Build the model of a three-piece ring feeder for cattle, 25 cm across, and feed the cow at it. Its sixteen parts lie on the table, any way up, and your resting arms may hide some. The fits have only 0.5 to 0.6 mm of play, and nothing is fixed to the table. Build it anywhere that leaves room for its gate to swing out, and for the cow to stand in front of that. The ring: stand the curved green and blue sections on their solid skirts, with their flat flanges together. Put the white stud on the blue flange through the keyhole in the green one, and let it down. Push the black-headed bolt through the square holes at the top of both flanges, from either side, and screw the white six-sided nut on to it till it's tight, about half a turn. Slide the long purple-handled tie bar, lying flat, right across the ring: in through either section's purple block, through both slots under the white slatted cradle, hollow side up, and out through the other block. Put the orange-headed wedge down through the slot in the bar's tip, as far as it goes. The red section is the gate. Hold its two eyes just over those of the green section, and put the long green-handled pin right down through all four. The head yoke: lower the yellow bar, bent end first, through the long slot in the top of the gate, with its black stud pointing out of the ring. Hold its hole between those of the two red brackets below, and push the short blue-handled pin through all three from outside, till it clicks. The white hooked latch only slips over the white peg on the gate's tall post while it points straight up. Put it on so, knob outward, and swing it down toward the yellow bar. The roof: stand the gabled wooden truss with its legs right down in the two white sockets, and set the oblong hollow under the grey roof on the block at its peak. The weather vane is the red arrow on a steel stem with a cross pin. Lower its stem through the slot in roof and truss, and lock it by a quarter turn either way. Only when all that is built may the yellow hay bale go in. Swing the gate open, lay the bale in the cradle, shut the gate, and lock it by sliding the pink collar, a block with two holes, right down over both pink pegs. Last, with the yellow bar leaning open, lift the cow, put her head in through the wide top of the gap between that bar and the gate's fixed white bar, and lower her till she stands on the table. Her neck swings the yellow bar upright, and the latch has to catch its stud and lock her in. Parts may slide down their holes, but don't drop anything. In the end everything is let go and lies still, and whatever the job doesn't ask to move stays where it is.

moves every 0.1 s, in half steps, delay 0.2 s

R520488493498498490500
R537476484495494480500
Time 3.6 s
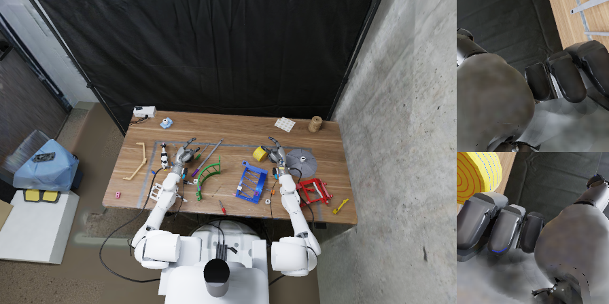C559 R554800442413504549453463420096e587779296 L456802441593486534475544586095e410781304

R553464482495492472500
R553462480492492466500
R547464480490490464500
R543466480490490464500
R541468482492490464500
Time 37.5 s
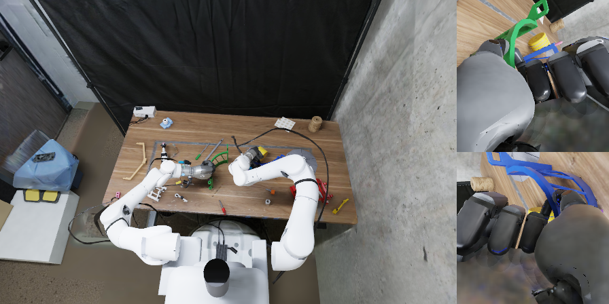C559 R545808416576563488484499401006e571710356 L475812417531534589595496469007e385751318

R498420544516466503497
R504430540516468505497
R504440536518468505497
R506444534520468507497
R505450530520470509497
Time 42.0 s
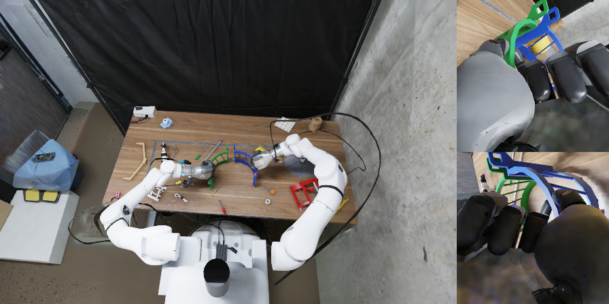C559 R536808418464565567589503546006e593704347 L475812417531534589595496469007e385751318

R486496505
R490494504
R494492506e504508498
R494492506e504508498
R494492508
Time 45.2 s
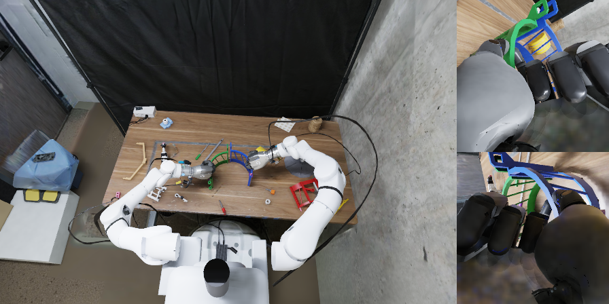C559 R530808419462562568590507543006e594706347 L475812417531534589595496469007e385751318

R490500498
R490500498
R488500499
R490500498e506506498
R496500500e506506496
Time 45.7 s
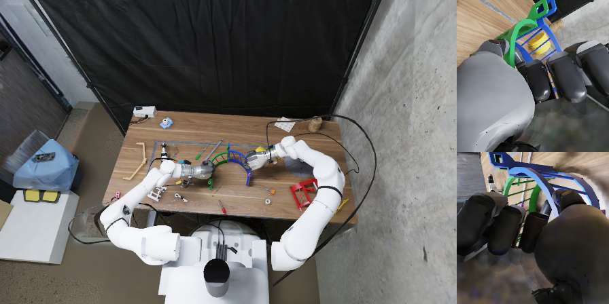C559 R528808419462562568590507543006e593707347 L475812417531534589595496469007e385751318

hold
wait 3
R500504498
R502508496
R502512498
R500516500
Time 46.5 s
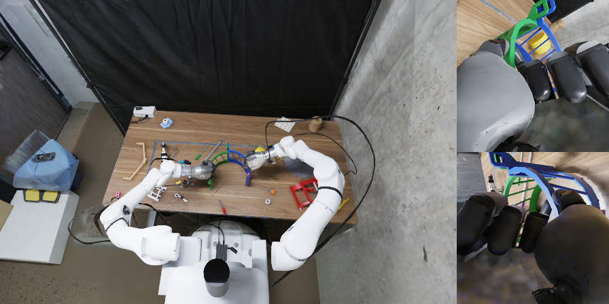C559 R527809419462562568590507543006e593708347 L475812417531534589595496469007e385751318

R500516500
R500516500
R500510500
R502504500
hold
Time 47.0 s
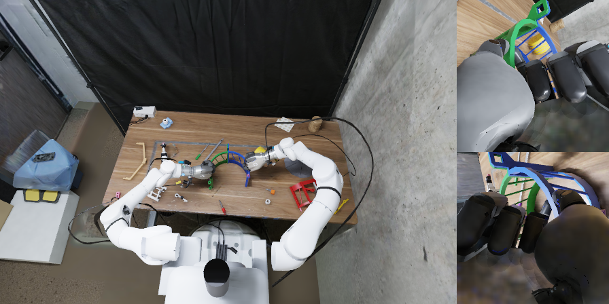C559 R527812419462562568590507543006e593709347 L475812417531534589595496469007e385751318

hold
L500500500500500500527
L500500500500500500527
L500500500500500500518
hold
hold
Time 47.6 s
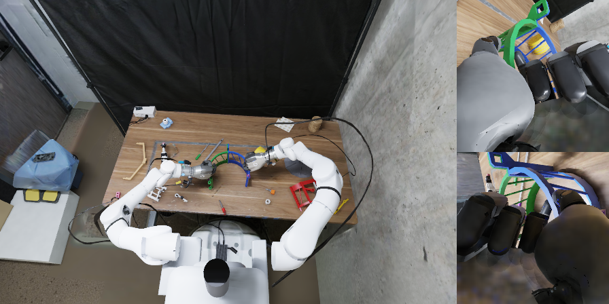C559 R527812419462562568590507543006e593710347 L475812417531534589595496469028e385750318

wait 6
L495472488
L491444478
L483430479492490496514
L477434481484482491514
L467456483479478489507
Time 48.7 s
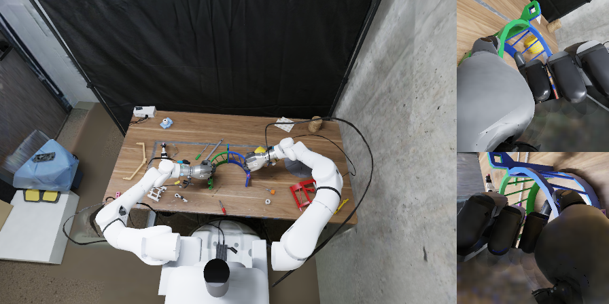C559 R527812419462562568590507543006e593710347 L474804414529536589596493472034e381746315

L459476488475476489500
L457498488473476489500
L459506490475476489500
L459512490475476489500
L463514490475476487500e493498476
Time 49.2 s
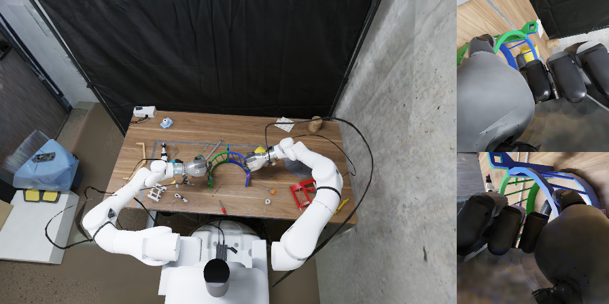C559 R527812419462562568590507543006e593710347 L466797411516553583597477496040e376737310

L466514492473476487500e495502476
L465518490473476487500
L466518492473476487500
L464518494473474489500
L466516494475476489500
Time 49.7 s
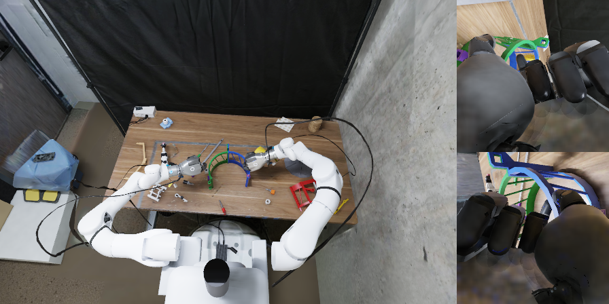C559 R527812419462562568590507543006e593710347 L458800408508570571592467523040e374736305

L468516491475476487500e499508480
L468516493473476487500e499514478
L470518491473474487500
L470518491473476487500
L468518493473476487500
